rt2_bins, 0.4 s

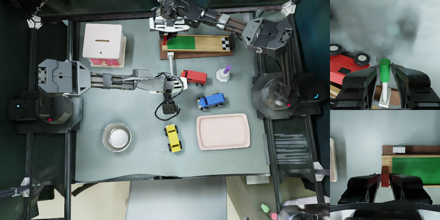R 255 -5 103, -1 17 -99, 0 -99 -17, 13. L 79 -25 43, 26 -20 -95, -1 98 -21, 18. Camera -213 25 1029, 18 -1 -98, -6 -100 0

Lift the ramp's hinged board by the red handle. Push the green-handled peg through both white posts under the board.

0 128 128 128 128 128 128 255 148 128 129 128 128 128 255
